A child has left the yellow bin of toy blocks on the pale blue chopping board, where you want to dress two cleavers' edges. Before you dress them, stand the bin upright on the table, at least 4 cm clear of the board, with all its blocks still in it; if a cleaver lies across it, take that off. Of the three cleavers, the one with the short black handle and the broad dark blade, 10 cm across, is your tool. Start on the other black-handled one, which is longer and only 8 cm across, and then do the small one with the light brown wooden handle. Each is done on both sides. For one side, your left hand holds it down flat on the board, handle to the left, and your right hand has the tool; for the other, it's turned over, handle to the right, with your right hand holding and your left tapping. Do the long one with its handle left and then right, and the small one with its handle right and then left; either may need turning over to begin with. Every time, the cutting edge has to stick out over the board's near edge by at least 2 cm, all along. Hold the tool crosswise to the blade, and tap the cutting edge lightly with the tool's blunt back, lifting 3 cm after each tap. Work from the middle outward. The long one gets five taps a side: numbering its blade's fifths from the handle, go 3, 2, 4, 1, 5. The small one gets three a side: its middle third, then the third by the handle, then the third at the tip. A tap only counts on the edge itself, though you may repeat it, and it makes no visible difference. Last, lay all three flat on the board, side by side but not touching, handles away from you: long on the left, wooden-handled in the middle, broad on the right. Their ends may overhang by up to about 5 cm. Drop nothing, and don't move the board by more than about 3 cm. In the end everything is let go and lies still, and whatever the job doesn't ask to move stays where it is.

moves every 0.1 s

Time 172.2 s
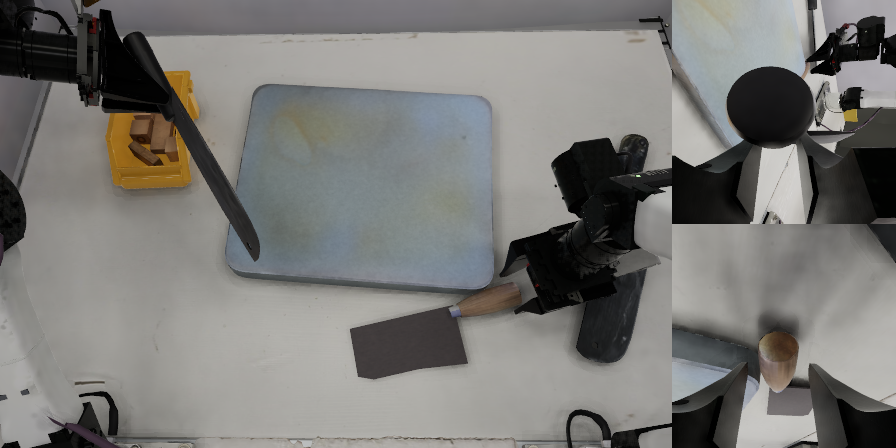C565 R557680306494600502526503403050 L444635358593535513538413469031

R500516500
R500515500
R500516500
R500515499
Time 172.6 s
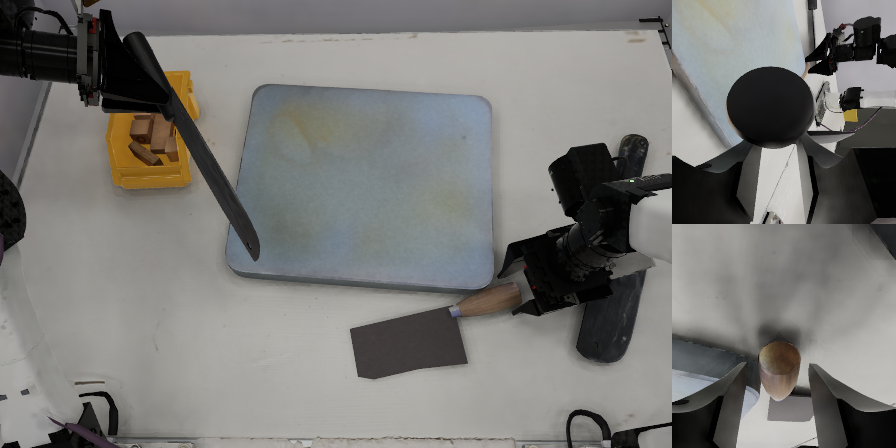C565 R557682306494600502526504403050 L444635358593535513538413469031

R500515499
R500514499
R500512498
R500511498
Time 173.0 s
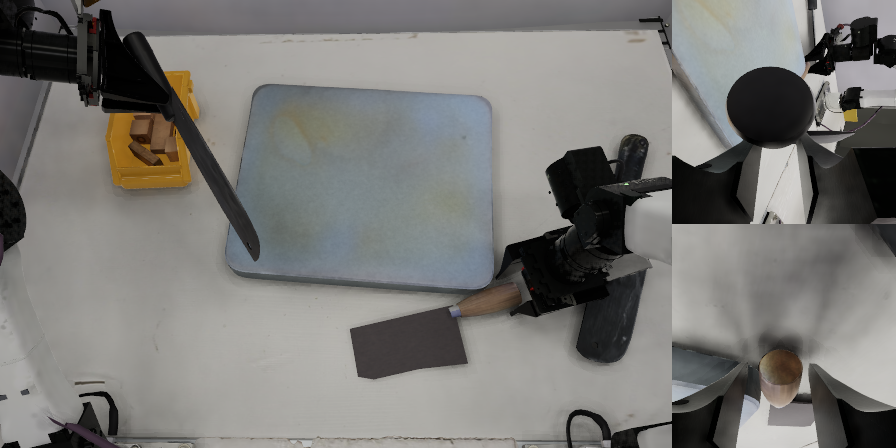C565 R557684306494600502526504403050 L444635358593535513538413469031

R501509498
R501509498
R501509497
R501508496
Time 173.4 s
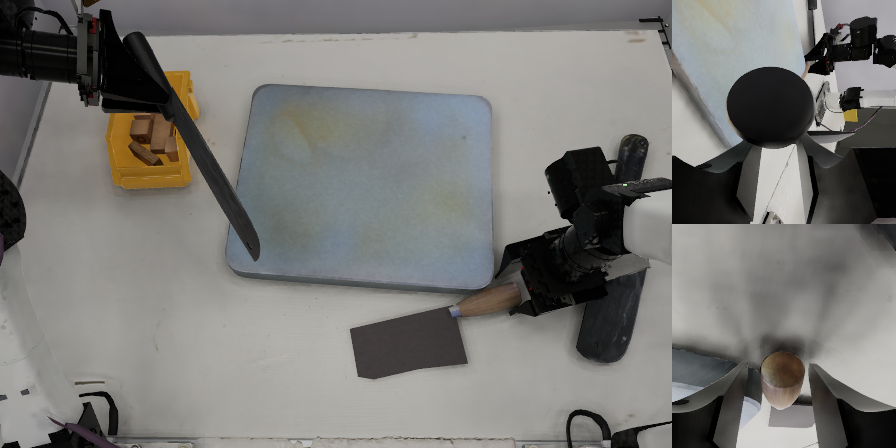C565 R557684307494600503526504403050 L444635358593535513538413469031

R501507496
R501504498
hold
hold
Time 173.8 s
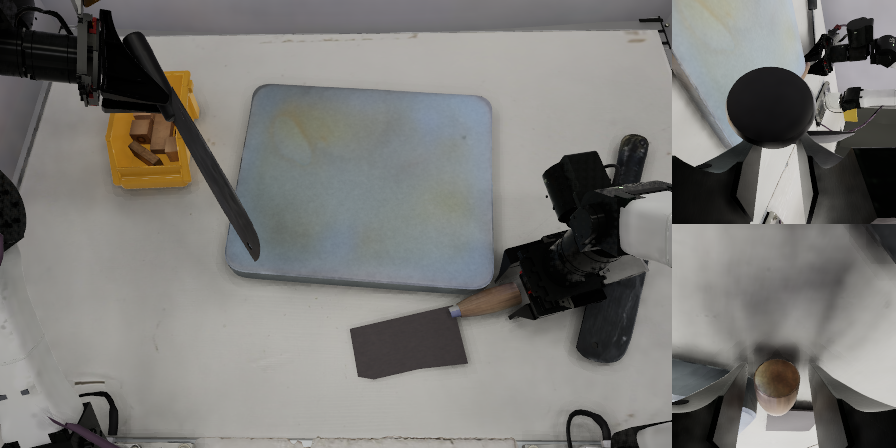C565 R557686306494600501526503403050 L444635358593535513538413469031

hold
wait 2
R498500499500500500492
R496500498500500500492
R497500499500500500460
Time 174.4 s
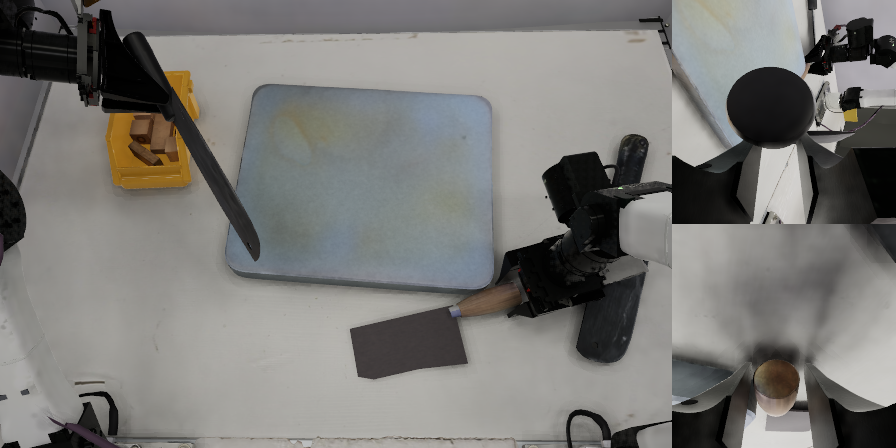C565 R557686305494600501526502403043 L444635358593535513538413469031

R497499500500500500460
R498499501501501500466
R498499500500501500466
R499499500500501500466
R498498500
R499497500
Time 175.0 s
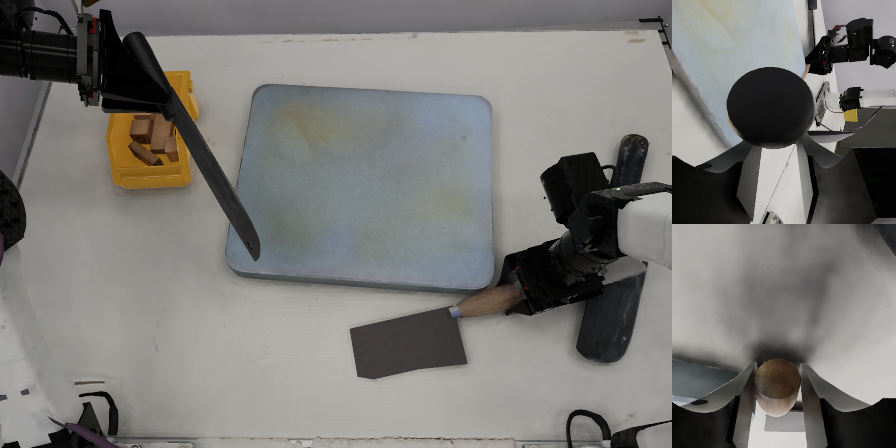C565 R557686305494600501526502404035 L444635358593535513538413469031

R499490499
R499483498
R499468499
R499455500
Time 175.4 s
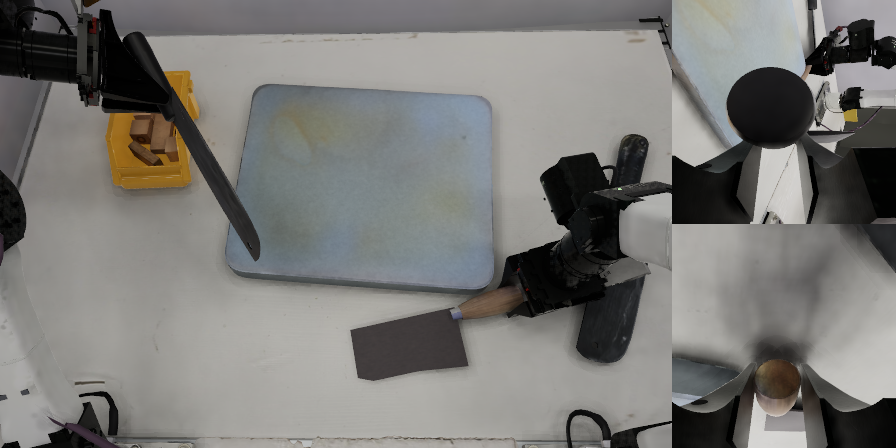C565 R557684304496600500525501403035 L444635358593535513538413469031

R497443502
R496438504502499503490
R495446501501499503490
R496455498499500503490
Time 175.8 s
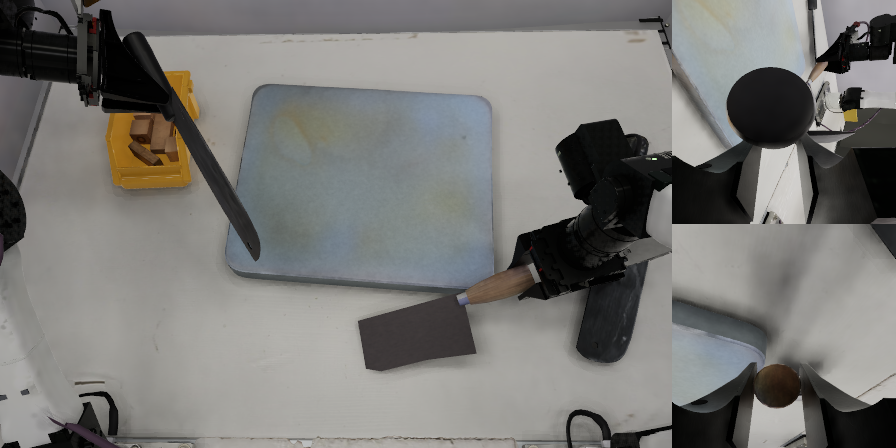C565 R557670306497600503525503403035 L444635358593535513538413469031

R497469495499500503490
R496478496499500503490
R496483498500499503490
R495484501501499504490
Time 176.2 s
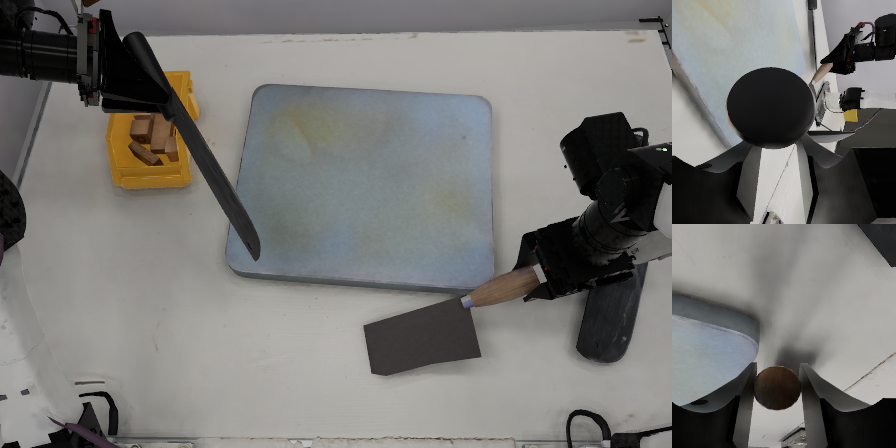C565 R557667304497600500525500403035 L444635358593535513538413469031

R495484503502499504490
R495484504503499504490
R496486504503499503490
R496489503503499503490
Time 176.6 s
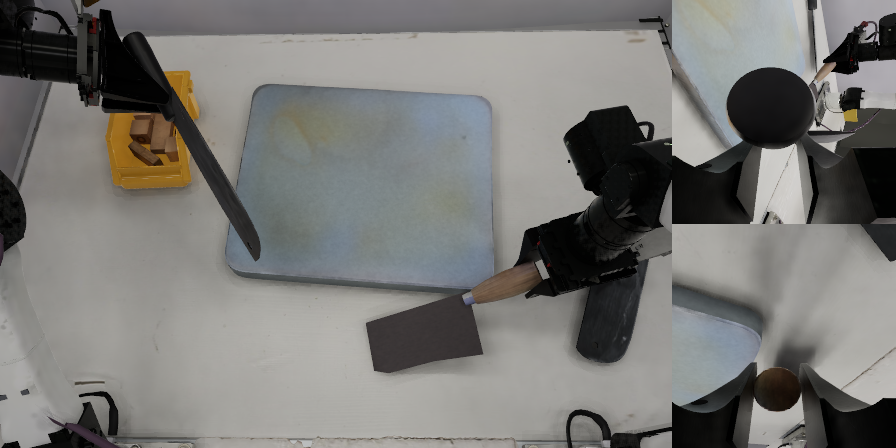C565 R557665305497600501525501403035 L444635358593535513538413469031

R496494502501499503490
R497499500
R498500500
R498501500
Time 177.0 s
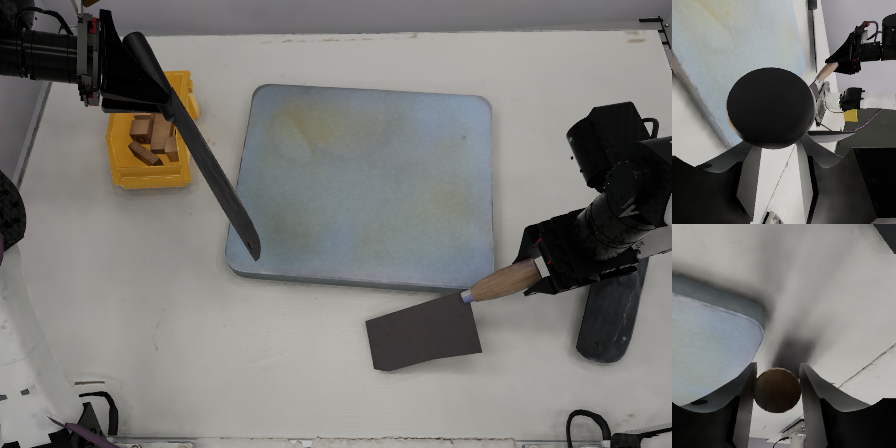C565 R556663305495600502526503403035 L444635358593535513538413469031

hold
hold
R501502501
R501502501
R501502501
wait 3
R502509492499504498490
R503515484499509497490
